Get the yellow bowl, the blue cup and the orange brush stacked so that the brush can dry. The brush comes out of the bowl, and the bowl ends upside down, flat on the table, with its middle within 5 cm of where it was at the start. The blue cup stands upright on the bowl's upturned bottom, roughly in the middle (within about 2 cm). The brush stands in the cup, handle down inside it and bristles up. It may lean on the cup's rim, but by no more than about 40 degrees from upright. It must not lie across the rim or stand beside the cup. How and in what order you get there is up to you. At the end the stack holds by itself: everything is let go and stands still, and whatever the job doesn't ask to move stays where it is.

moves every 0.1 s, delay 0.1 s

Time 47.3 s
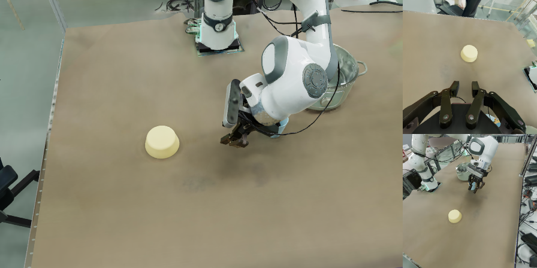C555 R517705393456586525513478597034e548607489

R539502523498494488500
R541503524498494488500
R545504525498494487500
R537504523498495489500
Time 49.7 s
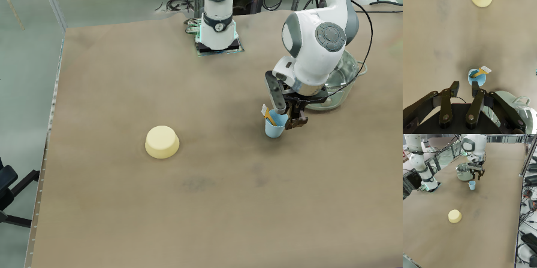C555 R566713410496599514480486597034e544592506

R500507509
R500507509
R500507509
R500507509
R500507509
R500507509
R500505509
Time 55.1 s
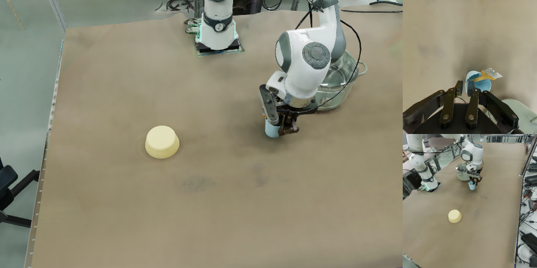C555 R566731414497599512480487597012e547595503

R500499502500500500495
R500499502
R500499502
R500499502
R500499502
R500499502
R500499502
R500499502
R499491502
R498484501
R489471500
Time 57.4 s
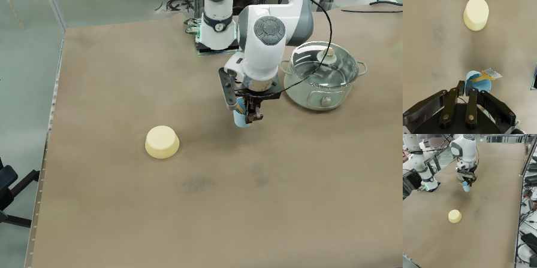C555 R535710410499599512481488597003e532586510

R455489495501499503498
R450489494501499503498
R459490494501499503498
R457491494501499502498
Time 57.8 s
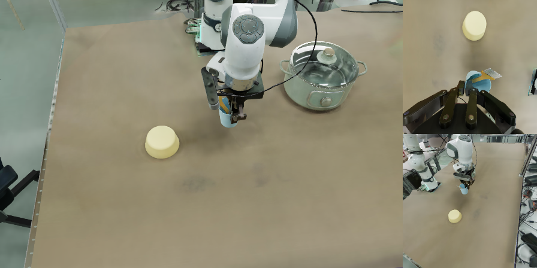C555 R523708410500599512481489597003e529586510

R454491493502499503498
R448491492502499503498
R457492492502499503498
R455494490502499503498
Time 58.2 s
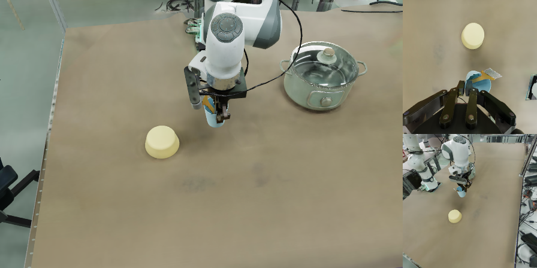C555 R512707409500599511481489598003e526586509

R453497489502499503498
R448498488502499503498
R457499489502499503498
R457501489502499503498
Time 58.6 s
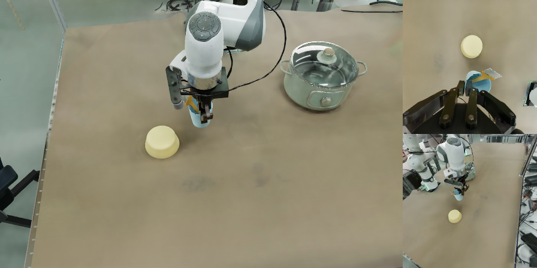C555 R500706408499599511480489597003e524587507

R457502488502500502498
R452503486
R459503488
R460504488
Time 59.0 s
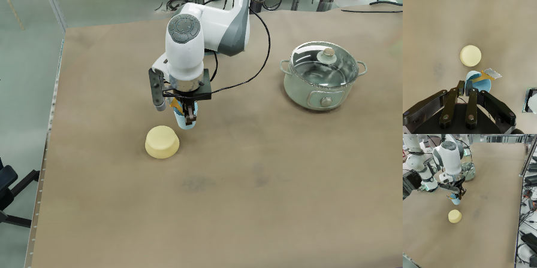C555 R488707407499599511480489597003e523588504

R464505488502499502498
R466505488
R470504489e496513479
R474504490e495513480
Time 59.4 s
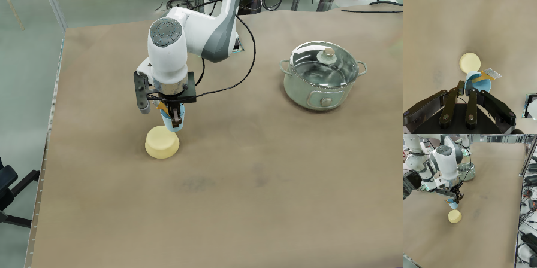C555 R479708405498599511480489597003e522590500

R478504490
R481505491
R484505491
R486505491
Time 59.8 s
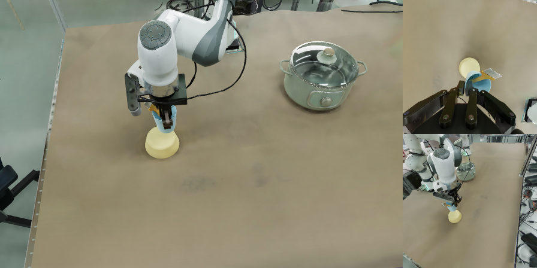C555 R473709405498599511480489597003e521592498

R489504491
R490504491
R489505491
R489505491
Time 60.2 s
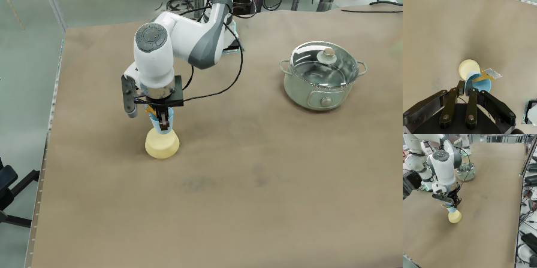C555 R471710404497599511480488597003e520593497

R490504492
R492503492
R494502492
R495501492
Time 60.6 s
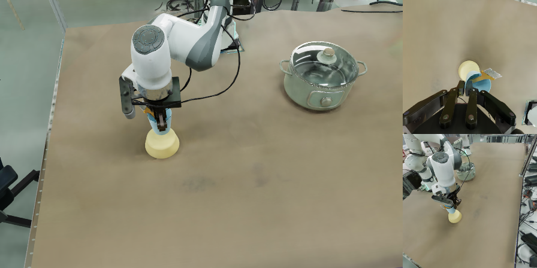C555 R469711404497599512480488597003e520594495

R496501492
R496502494
R497502496
R498501498
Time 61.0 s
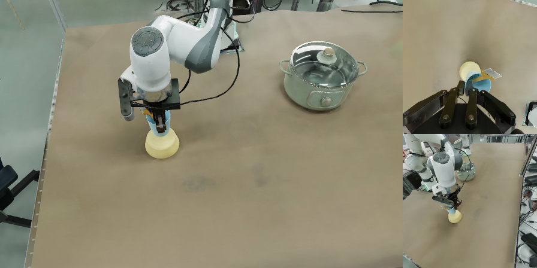C555 R469711403497599512480488597003e520594494

hold
hold
hold
hold
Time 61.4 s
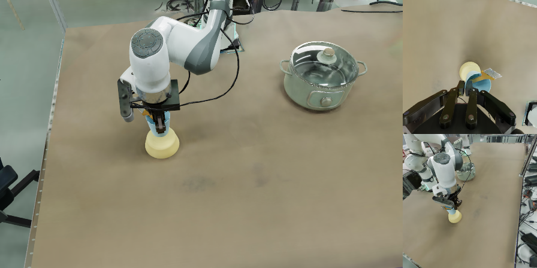C555 R468711402497599512480487597003e520595493

hold
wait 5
R500506500
R500512500
R499513500
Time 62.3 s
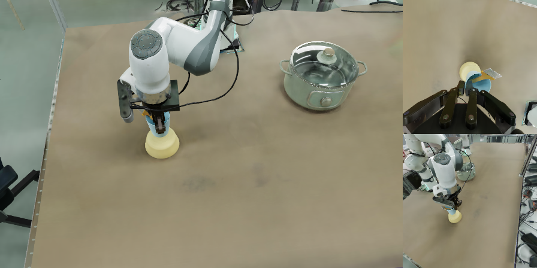C555 R468712402497599513480487597002e520596493

R498514499
R498513498
R497511497
R497510496
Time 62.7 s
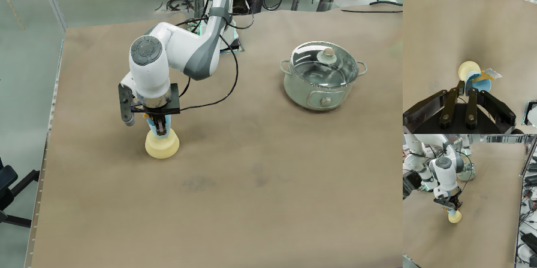C555 R469715403498599515480485597002e520597491

R497511495
R497511495
R497509496
R497508496
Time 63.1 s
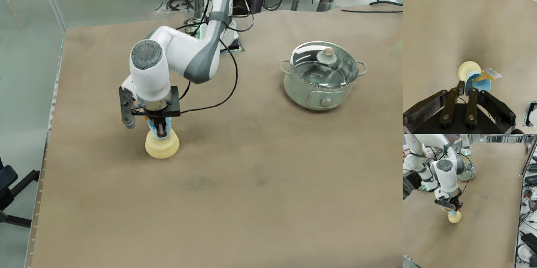C555 R469718403498599515480485597002e520598490

R497505496
R497504496
R497503496
R497502496
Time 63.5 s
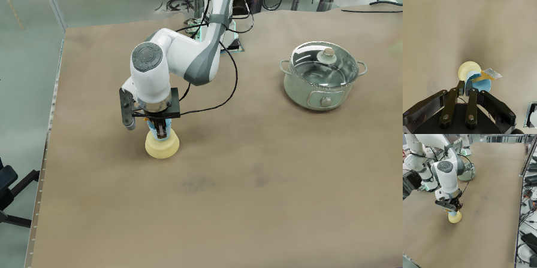C555 R469719403498599515480485597002e520598489

R497502496
R497502496
R498502498
R500502500
R501502502
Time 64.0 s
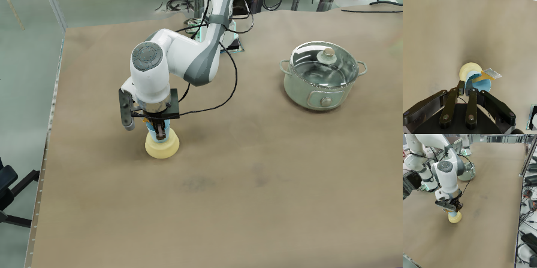C555 R468719402497599513480487597002e520599489

R501502502
R501501503
R501501503
R501501503
R501501503
R501501503
R501501502
R501500502
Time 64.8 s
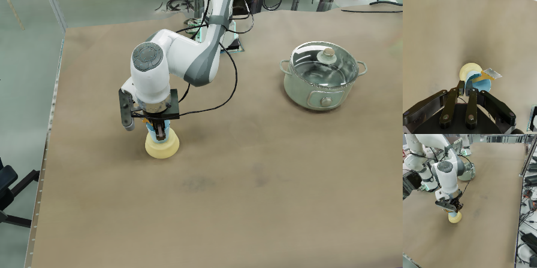C555 R467720402497599513480487597002e520599489

R501500502500500499524
R501500502500500499524
R501500502500500500523
R501499502500500500516
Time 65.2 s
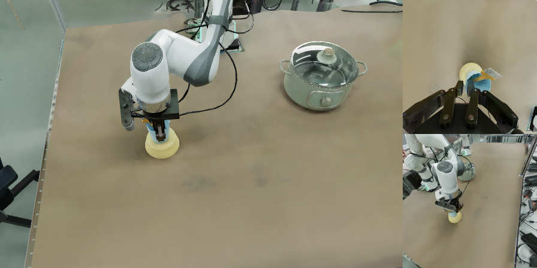C555 R468720402497599513480487597013e520599489

R501499501500500500510
R502499501
R502499501
R501499501
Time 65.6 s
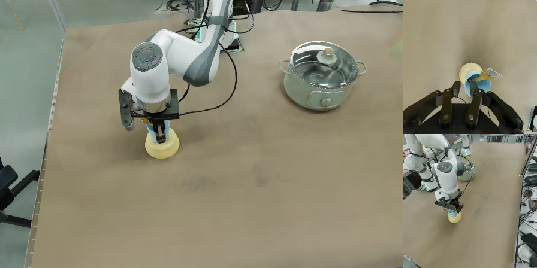C555 R467720402497599513480487597026e520599489

R501499501
R501499501
R501499501
R501499501
R501498501
R501491500
R502483499
R502469497
R502456496
R502444497
R501436498503501501500
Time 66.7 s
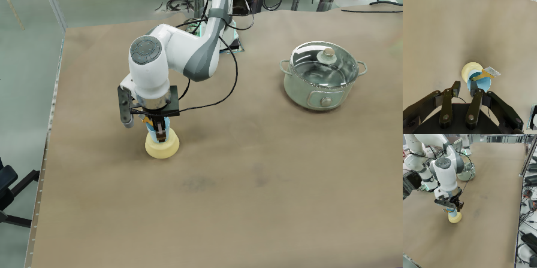C555 R468714400498599510479490597026e520597491

R500441500503501502500
R499449501504502502500
R498467504504502503500
R497481506505502503500
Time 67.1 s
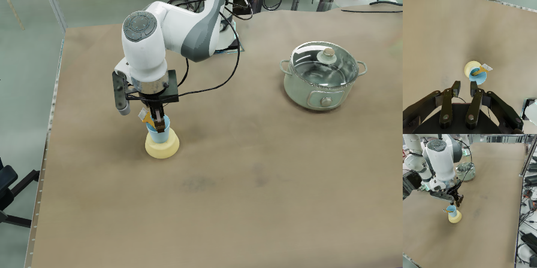C555 R469698397500600509478491597026e518593496

R496491507505502504500
R496494507505502504500
R496494507505502504500
R496494506504502504500
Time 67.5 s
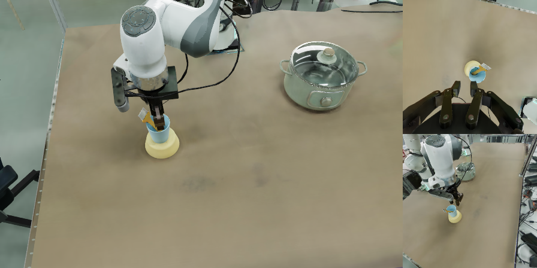C555 R469696397500600509478491597026e518593496

R496494506504502503500
R496494506504502503500
R496494506504502503500
R496494506504502503500
R496494506504502503500
R497495505504501503500
R498496502503501503500
hold
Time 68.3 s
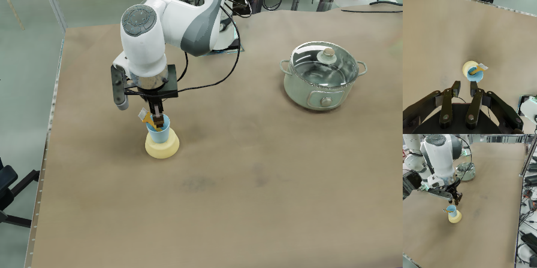C555 R469695399499599511479489597026e518593496

hold
R498501500
R498502500
R498502499
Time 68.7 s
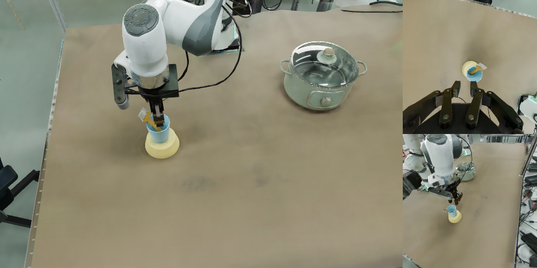C555 R469694399498599512480487597026e519593496

R498501499
R498501499
hold
hold
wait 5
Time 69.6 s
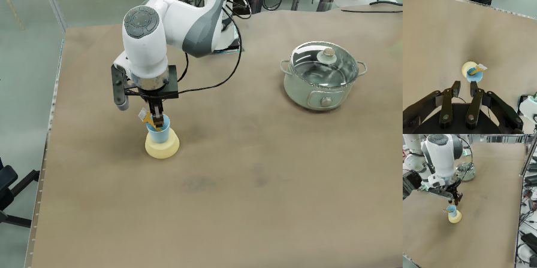C555 R468695399497599513480487597026e519593496

hold
hold
hold
hold
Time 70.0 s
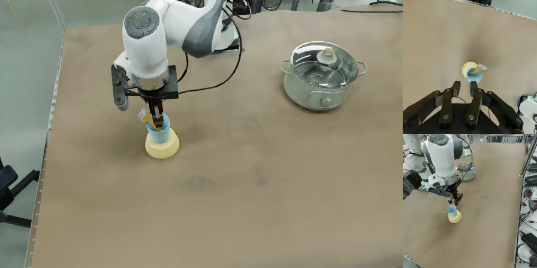C555 R468695399497599513480486597026e519594495

hold
hold
hold
hold
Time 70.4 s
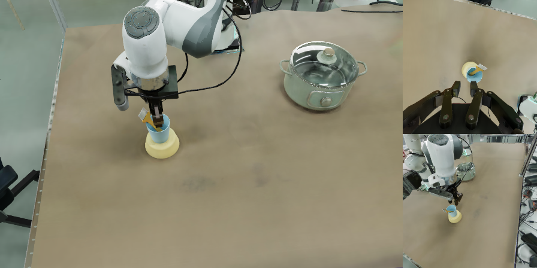C555 R468695399497599513480486597026e519594495

done
